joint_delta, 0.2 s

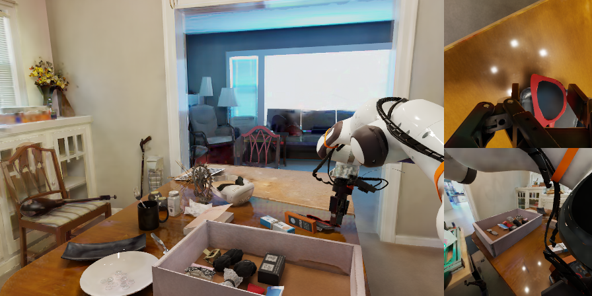R joints -54 62 -22 -59 33 99 -65, 326 -613 34, 7 36 -93, 24 90 37, 56. Camera 197 548 539, 47 -86 -19, -88 -48 -1

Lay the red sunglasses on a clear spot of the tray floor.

R505487503466508519492499
